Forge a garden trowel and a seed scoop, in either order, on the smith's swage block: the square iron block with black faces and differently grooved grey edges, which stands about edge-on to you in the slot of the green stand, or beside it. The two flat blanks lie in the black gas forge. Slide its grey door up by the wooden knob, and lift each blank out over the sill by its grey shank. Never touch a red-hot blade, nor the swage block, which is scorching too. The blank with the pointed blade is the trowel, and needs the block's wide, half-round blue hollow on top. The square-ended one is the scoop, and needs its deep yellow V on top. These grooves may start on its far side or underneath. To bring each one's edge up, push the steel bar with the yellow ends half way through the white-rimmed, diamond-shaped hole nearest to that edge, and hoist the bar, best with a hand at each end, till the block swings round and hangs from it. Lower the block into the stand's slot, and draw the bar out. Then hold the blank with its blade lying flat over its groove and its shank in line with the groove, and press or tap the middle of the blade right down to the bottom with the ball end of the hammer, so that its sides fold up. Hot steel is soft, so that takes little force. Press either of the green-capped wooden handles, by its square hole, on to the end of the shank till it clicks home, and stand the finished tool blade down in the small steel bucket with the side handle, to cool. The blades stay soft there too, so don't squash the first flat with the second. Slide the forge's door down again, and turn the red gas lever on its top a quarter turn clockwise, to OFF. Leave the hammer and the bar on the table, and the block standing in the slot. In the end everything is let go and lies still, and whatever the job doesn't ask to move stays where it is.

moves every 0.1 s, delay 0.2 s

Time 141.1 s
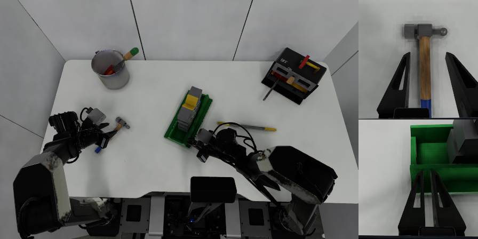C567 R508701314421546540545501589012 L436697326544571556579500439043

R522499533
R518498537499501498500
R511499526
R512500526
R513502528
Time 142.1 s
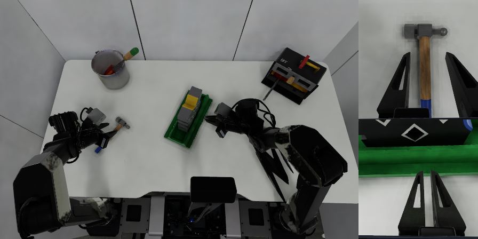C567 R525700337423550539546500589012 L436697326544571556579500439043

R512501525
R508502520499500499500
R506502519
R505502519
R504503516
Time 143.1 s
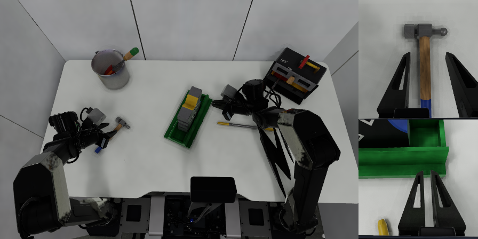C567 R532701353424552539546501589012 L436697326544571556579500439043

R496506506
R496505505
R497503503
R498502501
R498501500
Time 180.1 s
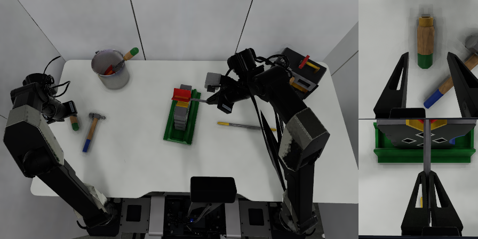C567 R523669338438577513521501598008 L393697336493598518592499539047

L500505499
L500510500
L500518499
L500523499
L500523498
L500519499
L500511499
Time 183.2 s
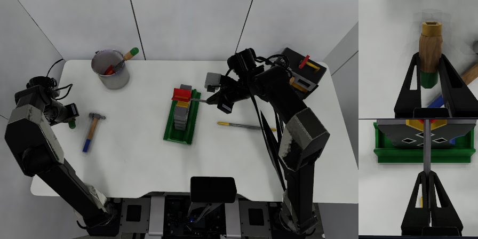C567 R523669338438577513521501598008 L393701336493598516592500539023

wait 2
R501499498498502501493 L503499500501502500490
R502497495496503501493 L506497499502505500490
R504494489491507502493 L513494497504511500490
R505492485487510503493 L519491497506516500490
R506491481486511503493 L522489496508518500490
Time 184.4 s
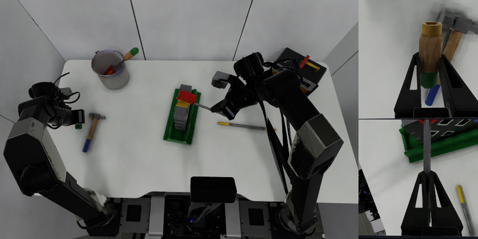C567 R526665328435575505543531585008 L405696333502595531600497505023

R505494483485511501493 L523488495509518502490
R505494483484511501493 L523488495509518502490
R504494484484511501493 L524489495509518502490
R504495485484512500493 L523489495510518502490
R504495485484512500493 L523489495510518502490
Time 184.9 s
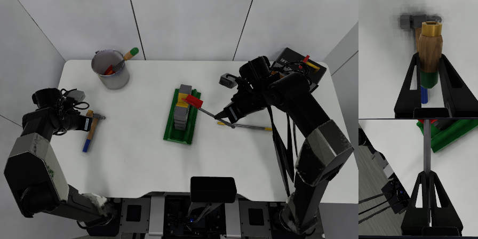C567 R528661319433574499558554561008 L416690331512590542596500472023

R503495485484511500493 L522488494510518502490
R503496485484510500493 L523488495510518502490
R502497486484510500493 L522489495510518502490
R502498487484511499493 L523489495511518503490
R502498487484511499493 L522490495511517503490
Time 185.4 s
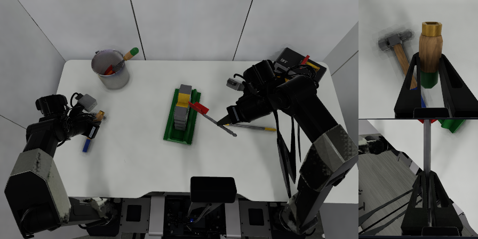C567 R529659312431572492567568530008 L427685328525582551583510444023

R502497487484511499493 L523489494511518503490
R502498488484511499493 L523489494511518502490
R501498489484510499493 L523489495511517502490
R501499489484510498493 L522490495511517503490
R501500490483510498493 L522490495512517503490
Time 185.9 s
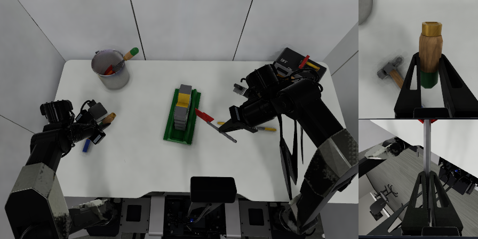C567 R529657307429569487570571494008 L438680326538574556562525425023

R501499490483510498493 L522490495512517502490
R501500491483510497493 L523490494512517502490
R500501492484510497493 L523490494512516503490
R499501492484510497493 L523490494513516503490
R499501492484510498493 L523489494513516502490
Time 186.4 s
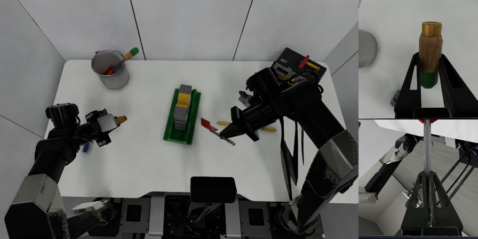C567 R530657302428567481568562461008 L448675323552564557537543418023

R499501493484510498493 L522490494513516502490
R500502494483510497493 L522490494513516502490
R499502495483510496493 L522490494513516502490
R498503495483510496493 L522490495514516502490
R498504495483509496493 L522491495514516502490
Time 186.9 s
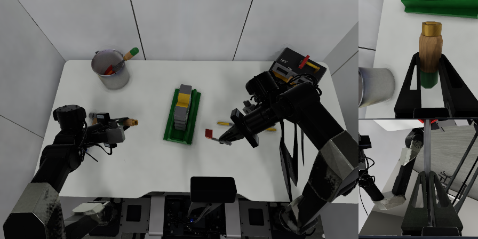C567 R529657299426563476559544432008 L459670321565553554513562423023

R498505496483509496493 L523491494514515502490
R499504498490505498493 L514495496508509501490
R498504498491504498493 L513495496507508501490
R498503499489506497493 L513494496509509501490
R498504498489505497493 L514494496509510500490
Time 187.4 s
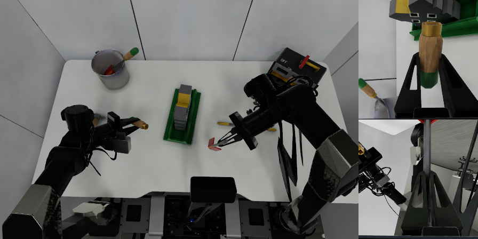C567 R528657297425560472549522416008 L468666318575545549495577436023

R499504499493503498493 L508497497505506500490
R498504500494502498493 L507498498504505500490
R498504500494503498493 L508498498505505501490
R498504500493503498493 L508498498505505501490
R499505500493503498493 L508498498505505500490
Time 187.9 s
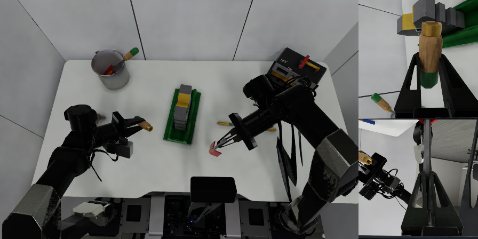C567 R528658296425558470543510410008 L472663317580540545488584446023

R499504500493503498493 L508498499505505500490
R499504500493503498493 L508499498505505501490
R499503500496501499493 L505500499502504500490
R499504501 L502500499
R499503501
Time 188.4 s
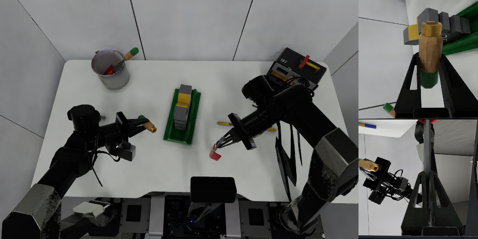C567 R527658296424557468539500408008 L476661316583536542484588455023

R500503500
R500503500
hold
hold
R498502500493504498493 L509497498507505501490
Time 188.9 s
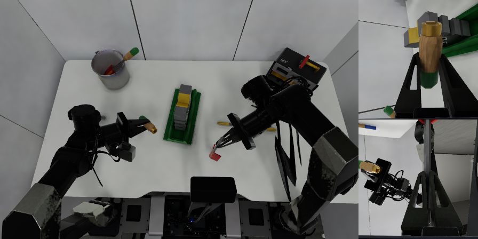C567 R527659296424557468539499408008 L476661315584536541484588455023

R497504500486508496493 L517493496513511501490
R496506500483509495493 L522491494515514500490
R496507500483509495493 L522492495514513500490
R495507500483508495493 L522492494514513500490
R495507501483508495493 L522492494515513499490
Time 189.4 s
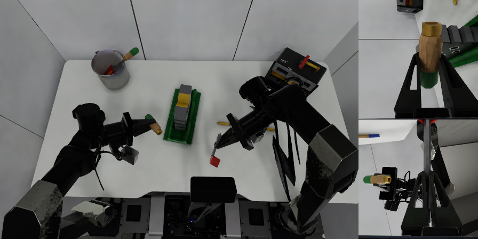C567 R526660296423554465528479406008 L482658314589530534479594474022

R494508502483508494493 L522492494515513499490
R495508502484508494493 L522492494515513499490
R494508502484508494493 L522492495515513498490
R494508503483508494493 L522491495515512498490
R494509503483507494493 L522492495515512498490
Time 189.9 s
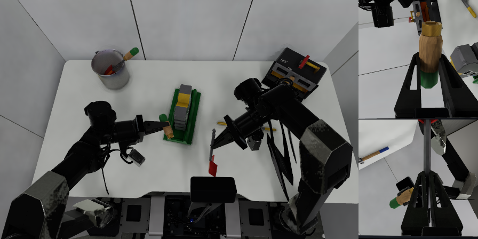C567 R523663297422550461510450414008 L492654311596520520478597505022

R494509504483507494493 L522491495515512497490
R494509504484507494493 L522491495516512497490
R494508504486506495493 L522492495516512497490
R496505502491504497493 L522491495515512496490
R498503501495502498493 L522491495515511496490
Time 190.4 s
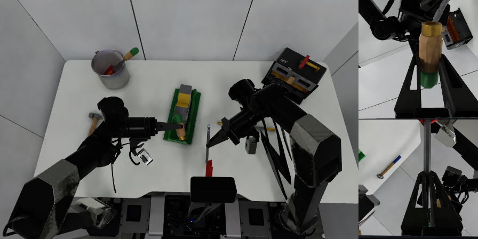C567 R520667299422546458493426433008 L502649308599512504487592537022

L522492495516511496490
L523491495516512495490
L522492496515511495490
L519494497513509496490
L514496497509506497490
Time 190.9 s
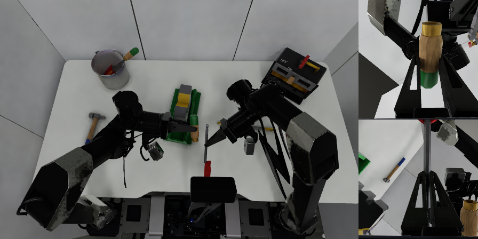C567 R520668299421545457490422438008 L513644305599505487505578562022

L512495497507505497490
L510495497507505497490
L509496498506505497490
L508497499506504498490
L507498499505503498490
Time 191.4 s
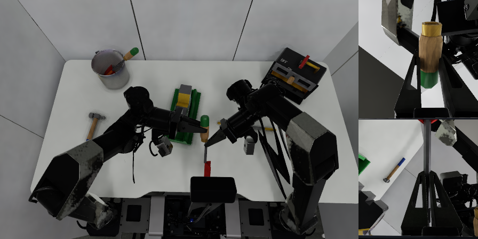C567 R520668299421545457490422438008 L519641303597502477516567572022

L507497498504503498490
L507498498505503498490
L506498498504503499490
L503499499
hold
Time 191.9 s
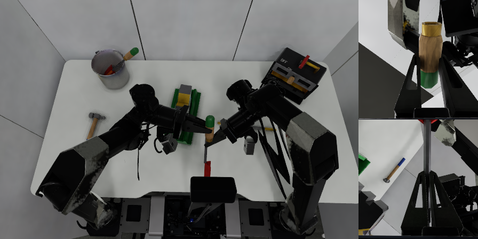C567 R520668299421545457490422438008 L522640302596500472522559577022

hold
hold
L500496507498499501490
L500493514496498502490
L500494526492497504490
L499497536490496506490
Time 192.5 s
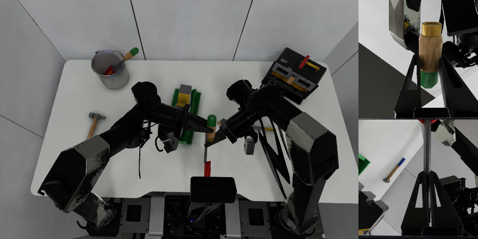C567 R520668299421545457490422438008 L522639303596501471523560577022

L500500534491496505490
L500508530492496504490
L500514526492497504490
L500516525492497504490
L500513520493497503490
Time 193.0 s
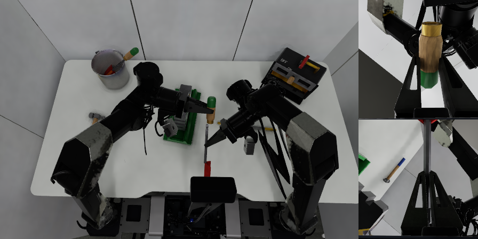C567 R520668299421545457490422438008 L523639316597505475514570570022

L499513512495498502490
L499513506496499502490
L499512503497499501490
L499510503
L499509503498499501490
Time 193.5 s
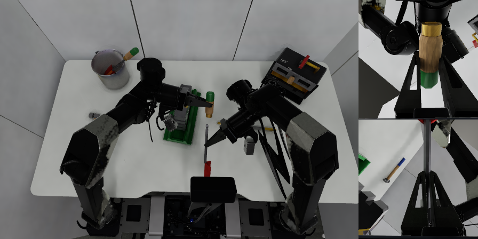C567 R520668299421545457490422438008 L523645323597507478509576564022

L499506502
L499505499
L500506497
L500505496
L500503498
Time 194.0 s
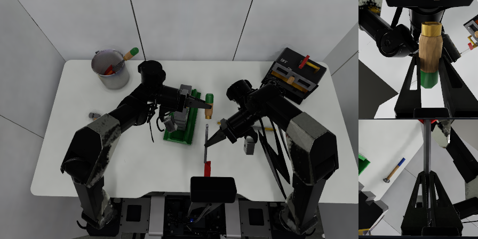C567 R520668299421545457490422438008 L523648323597507478508578562022

L499501499
hold
hold
hold
hold
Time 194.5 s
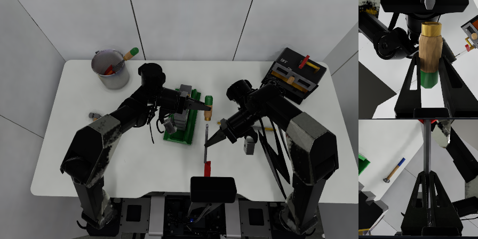C567 R520668299421545457490422438008 L523650323597508478508578562022

hold
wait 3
L500501498
L500502495
L500503493
L500504493
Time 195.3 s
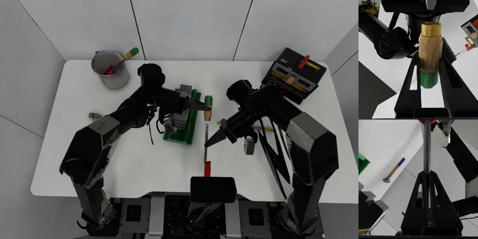C567 R520668299421545457490422438008 L522650322597508479507578562022

L500504494
L500504495
L500504494
L500504495
L500504494
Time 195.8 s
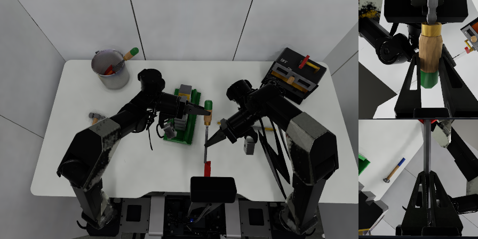C567 R520668299421545457490422438008 L522652319597508479507578562022

L500504494
L500503496
hold
hold
hold
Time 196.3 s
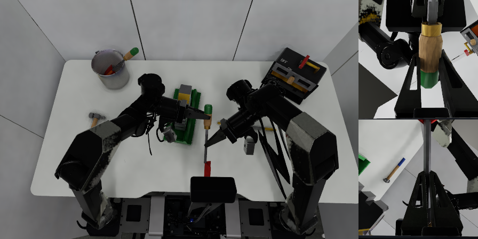C567 R520668299421545457490422438008 L522653317597508478508578562022

L500502498
L500503496
L500506492
L500508489
L500510487
L501511486
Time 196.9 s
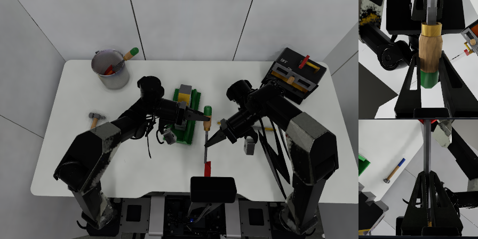C567 R520668299422545457489422439008 L522654316598507480507577563022

L501507491
L501506492
L502505492
L502505493498502501490
L502505494498502501490
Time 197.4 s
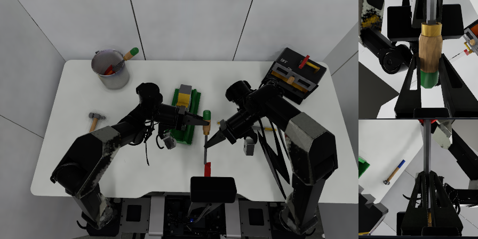C567 R519669298422545456489422439008 L521656314598507481507577564022

L502503496498503501490
L502500499498503501490
L502497501498503501490
L502496502
L501497501
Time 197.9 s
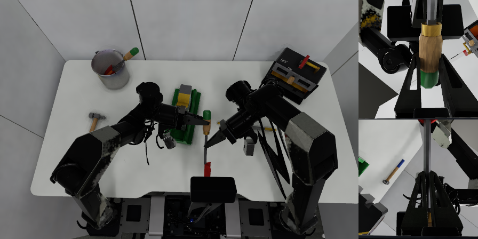C567 R519668299422544456490421439008 L522656314598507481506578562022

hold
hold
hold
hold
hold
hold
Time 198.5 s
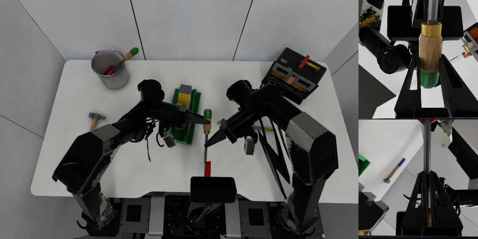C567 R520668299422544457489422439008 L522656315598508479507579561022

hold
R500500499500500500527
R500501499500500500527
R500501499500500500520
L499499503
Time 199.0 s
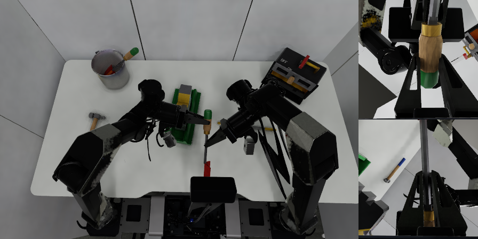C567 R520668299421545457490422438022 L522656314597508478507579561022

L499499502
L500499502
hold
R508500499
R515499499
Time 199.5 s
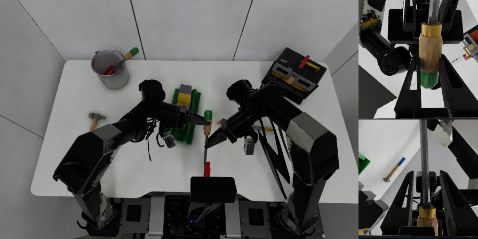C567 R520668299421545457490422438033 L522656314597508478507579561022

R525498499502499499500 L498499501501499500490
R530498500505499499500 L496498502
R525498501510498498500 L486494507500494501490
R518497502515496497500 L477490513500489502490
R511497501515496497500 L469486515501487502490
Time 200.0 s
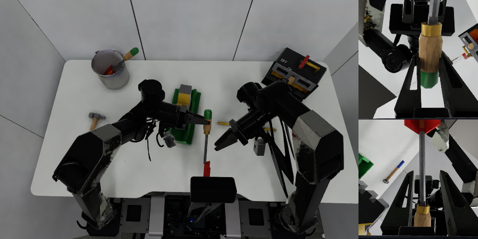C567 R528668298423547457492426434033 L522656315598508480506579561022

R507496502514496498500 L467485515501487502490
R506497502513496499500 L468486515500487502490
R505498504513495498500 L468487516500486503490
R506499505514495497500 L467486516501486503490
R506499505513495497500 L467485515502487502490
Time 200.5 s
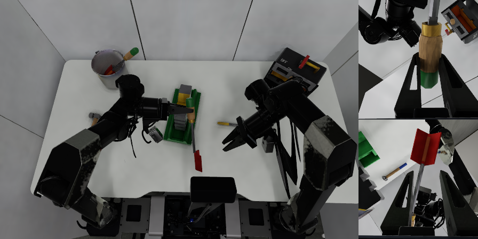C567 R534668298429560464494444418033 L508651323599513501489580559022

R506498504513495498500 L467486515501487502490
R506498505513495497500 L467487516501486503490
R507499505512495497500 L468488516501487503490
R507499506512495497500 L468487516501487503490
R508499508512495496500 L466489517500486503490
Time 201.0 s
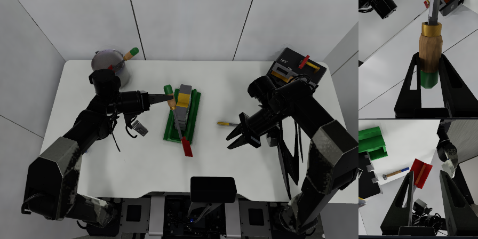C567 R537668300436571472499463407033 L493646332595518524471579554022

R507499508512495496500 L468489516501487502490
R508499509512495496500 L468489516501487503490
R509499509512495496500 L467490516500486503490
R509499510512495496500 L468490515500487503490
R509499511512495496500 L468491516501487503490
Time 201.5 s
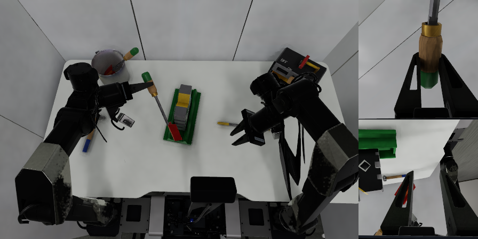C567 R541668304444581482507482402033 L478642341586523545456578545022

R510499512512495495500 L467491517501486503490
R510499512511496495500 L468493516500487503490
R511499513511495495500 L468494516500487503490
R512499514512495494500 L466495518500486503490
R512500514511496494500 L468495517500487503490
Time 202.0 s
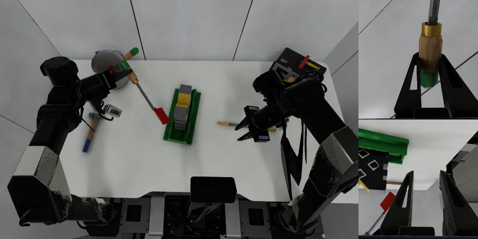C567 R546669308453588492516500401033 L462638349572527563443575533022

R512499515511495494500 L468495517499487503490
R513499516512495494500 L467496518499487503490
R512500515511496494500 L469496517500488503490
R513500515510496493467 L468497517499487503490
R515500516510495492467 L467497518499486503490
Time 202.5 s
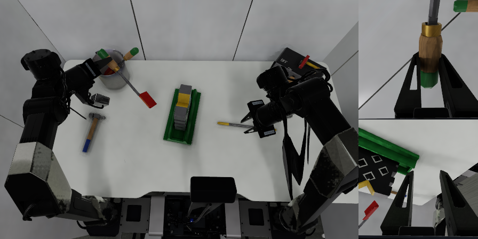C567 R551669315463593506527517405033 L447636358554531578433572518022

R514500516509496493480 L468497517499487502490
R514500517509496493500 L468498517499487502490
R515501519510496491500 L467499518499486503490
R515501518509496492500 L469499517500488503490
R515500518509496492500 L469499517499488503490
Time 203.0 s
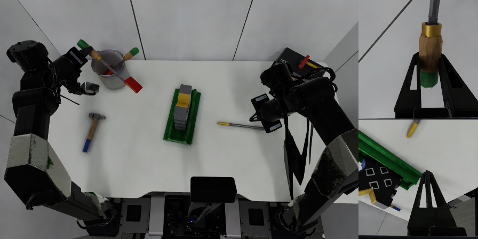C567 R558669322475595518539527412000 L431634366533534588427569501022

R518501519509496490500 L466500518499486503490
R516502517508497491500 L469499517500487502490
R517502518507497491500 L468501517499488502490
R519501519508496489500 L467501518499487503490
R518501518507497490500 L469501517499488503490
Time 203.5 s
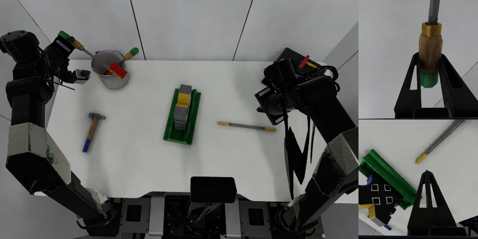C567 R566669330488594532551533421000 L416633375511536593426565483022

R520502520507497488500 L475502515499490502490
R525502525509496485500 L476501514499490502490
R528503527509496484500 L484501509500494501490
R529505527508497483500 L493501505
R530505527507498483500 L498500502
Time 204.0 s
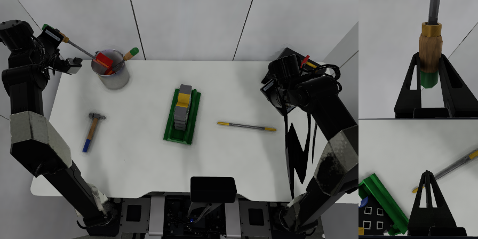C567 R576668341506589546565532431000 L403633382491537592428561468022

R530506527507499483500 L499498501
R519506516503500489500
R518506514502500490500
R522504518503499487500
R521505517503501488500
